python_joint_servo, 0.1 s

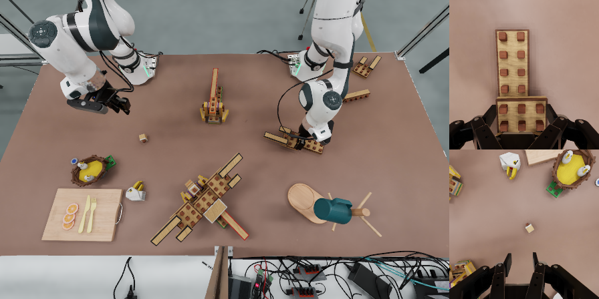R joints 0 -21 15 -141 7 120 22, 412 -414 280, 0 0 -100, -21 -98 0, 43. L joints -71 24 49 -142 -39 154 -57, 452 402 38, 3 1 -100, 93 -38 2, 89. Camera 827 28 939, -34 -2 -94, 0 100 -2
right.servo_j([-0.009, -0.369, 0.255, -2.460, 0.115, 2.099, 0.388])
right.gripper.move(0.043)
left.servo_j([-1.246, 0.427, 0.854, -2.474, -0.683, 2.695, -0.991])
left.gripper.move(0.089)

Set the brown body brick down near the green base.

left.servo_j([-1.265, 0.417, 0.880, -2.474, -0.662, 2.682, -1.008])
left.gripper.move(0.090)
